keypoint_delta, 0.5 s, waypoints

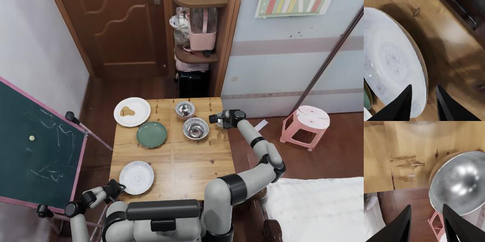R 244 1047 678, -2 99 17, -5 -17 98, 36. L -308 1106 335, 43 82 38, -61 57 -55, 28. Camera 1148, -1 83 56, 100 1 0

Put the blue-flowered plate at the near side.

R500500500500500504500501496 L505515508515485517481516487
